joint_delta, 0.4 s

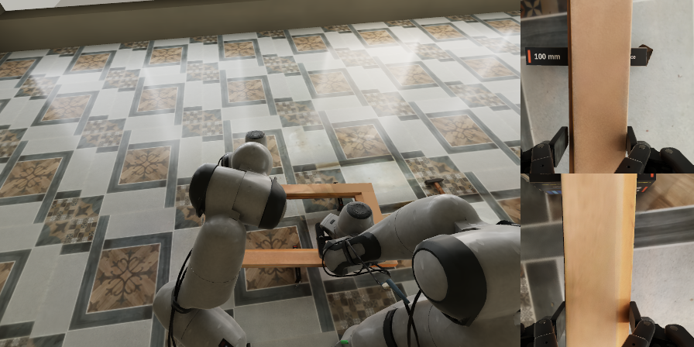R joints 25 -10 -16 -174 -10 164 -75, 295 -178 69, 1 1 -100, 100 5 1, 68. L joints -32 32 23 -112 -19 139 -92, 600 130 67, -2 0 -100, 100 6 -2, 66. Camera -127 70 1091, 63 4 -77, 4 -100 -2

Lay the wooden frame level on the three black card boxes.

R509520499508507506503521 L504505494494496524503524
